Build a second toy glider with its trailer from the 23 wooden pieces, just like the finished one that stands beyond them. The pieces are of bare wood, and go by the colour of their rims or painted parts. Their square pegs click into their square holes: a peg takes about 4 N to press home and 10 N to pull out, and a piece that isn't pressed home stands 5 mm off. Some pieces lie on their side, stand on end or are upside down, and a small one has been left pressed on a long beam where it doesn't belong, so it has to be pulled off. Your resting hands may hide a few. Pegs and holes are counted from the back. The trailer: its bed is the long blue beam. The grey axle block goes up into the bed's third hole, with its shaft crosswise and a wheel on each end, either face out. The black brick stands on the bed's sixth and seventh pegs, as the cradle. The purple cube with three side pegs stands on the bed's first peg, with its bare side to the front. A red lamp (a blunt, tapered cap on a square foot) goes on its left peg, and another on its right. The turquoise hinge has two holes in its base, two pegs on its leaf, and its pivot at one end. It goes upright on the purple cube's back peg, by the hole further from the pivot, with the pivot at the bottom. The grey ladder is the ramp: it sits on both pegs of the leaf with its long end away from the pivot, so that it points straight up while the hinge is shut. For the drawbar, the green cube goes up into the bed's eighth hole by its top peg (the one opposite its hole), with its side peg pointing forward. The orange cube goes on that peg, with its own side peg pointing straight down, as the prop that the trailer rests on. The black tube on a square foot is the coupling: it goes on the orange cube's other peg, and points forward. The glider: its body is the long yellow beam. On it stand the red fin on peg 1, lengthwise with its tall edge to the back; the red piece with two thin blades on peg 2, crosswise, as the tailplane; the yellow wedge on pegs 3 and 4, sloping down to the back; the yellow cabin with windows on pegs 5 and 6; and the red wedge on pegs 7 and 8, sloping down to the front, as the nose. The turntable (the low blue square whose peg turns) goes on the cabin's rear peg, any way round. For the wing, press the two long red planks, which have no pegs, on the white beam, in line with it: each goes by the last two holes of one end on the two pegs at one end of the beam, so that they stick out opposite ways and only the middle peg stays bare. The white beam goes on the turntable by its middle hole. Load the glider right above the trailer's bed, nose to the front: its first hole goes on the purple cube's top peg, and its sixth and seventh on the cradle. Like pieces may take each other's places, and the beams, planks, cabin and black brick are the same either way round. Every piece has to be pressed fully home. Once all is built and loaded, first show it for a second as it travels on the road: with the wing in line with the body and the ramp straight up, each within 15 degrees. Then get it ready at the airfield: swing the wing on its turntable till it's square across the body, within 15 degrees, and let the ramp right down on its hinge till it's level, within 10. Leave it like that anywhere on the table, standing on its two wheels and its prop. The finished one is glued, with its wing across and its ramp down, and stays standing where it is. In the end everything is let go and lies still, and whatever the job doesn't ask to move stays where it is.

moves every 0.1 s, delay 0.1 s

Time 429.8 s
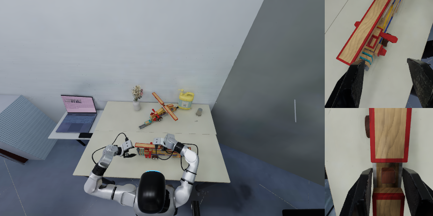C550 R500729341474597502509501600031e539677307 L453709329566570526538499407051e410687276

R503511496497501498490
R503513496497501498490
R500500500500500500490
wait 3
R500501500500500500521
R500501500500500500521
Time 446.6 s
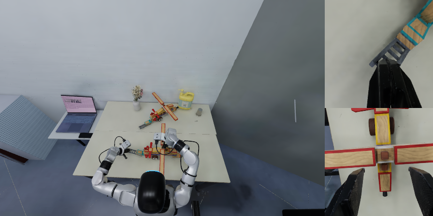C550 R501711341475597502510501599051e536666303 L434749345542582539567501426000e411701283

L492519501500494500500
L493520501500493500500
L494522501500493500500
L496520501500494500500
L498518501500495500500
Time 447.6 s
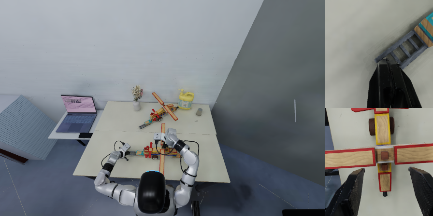C550 R501711341475597502510501599051e536666303 L430762346537582545577501436000e412708283

L501508499
L501508499
L502508499499498500500
L501506499
L501504498
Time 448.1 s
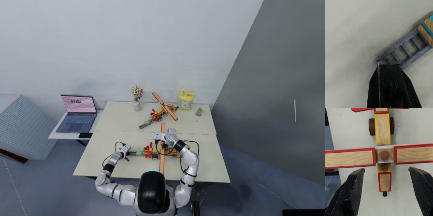C550 R501711341475597502510501599051e536666303 L431765346535582546579501438000e412709282

L500502498
L501502498
L501502498
L501502498
L501502498
L501502498
L501502498
L501501499
hold
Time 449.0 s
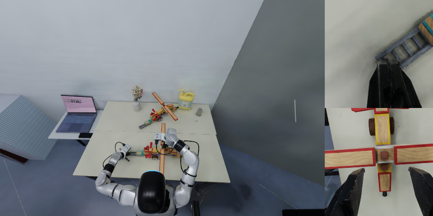C550 R501711341475597502510501599051e538667302 L431765346535582546579501439000e412709282

hold
R506500501501502507531 L501490500
R511500502502504514531 L501480499
R514501502503505519518 L500466500
R510501501503503519500 L499457503
R505500499502501514500 L500465503
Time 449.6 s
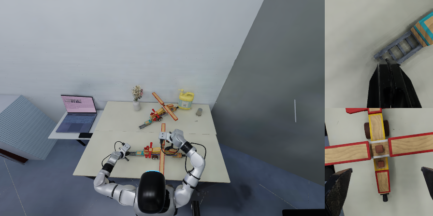C550 R508711342459591508518499598081e547670299 L431757345534582545579501439000e411705281

R505499500503502514500 L496472503506497497540
R508499501503503517500 L491474505510493494540
R506499501502503513500 L491477507510494496540
R503497500503501513500 L494475510511495495540
R503497500503501512500 L493477509510495496539
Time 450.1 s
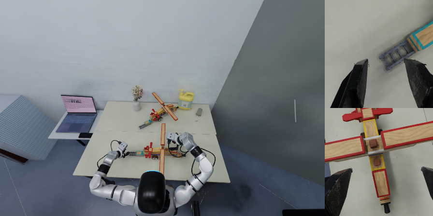C550 R512711343443581515523499597081e557674294 L429749345536577553583500444058e409700278

R507498500502502513500 L490477508510494496525
R500497500502500509500 L495481508509496497509
R500498499502500508500 L495483507508496498500
R500498499502501508500 L495484506507497498500
R503498500501501508500 L494483506507497498500
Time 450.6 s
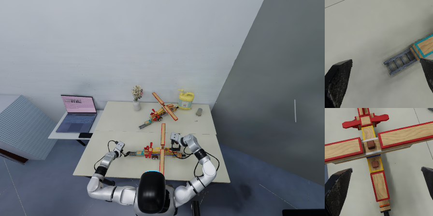C550 R515712343433572520528499596081e561677291 L426744347536570562586499450082e408698274

R501497500501500508500 L494484506506497498500
R501497500501501507500 L493484506506496499500
R502497500501501508500 L493485506506496499500
R500498499501500506500 L494487505506497499500
R499498499501500504500 L497490505505499499500
